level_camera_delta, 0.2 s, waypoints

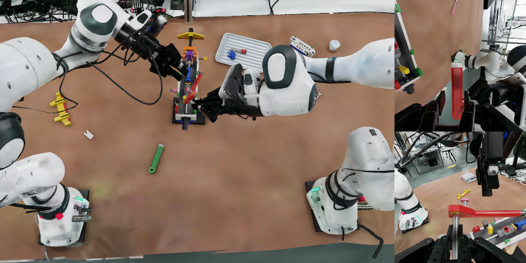R 2 818 482, -84 50 23, 35 16 92, 12. L -48 792 580, 77 50 -39, 53 -85 -4, 35. Camera 1221, 0 90 43, 100 0 0

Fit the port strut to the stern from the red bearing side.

R494499501497501500488 L500500500500500500501
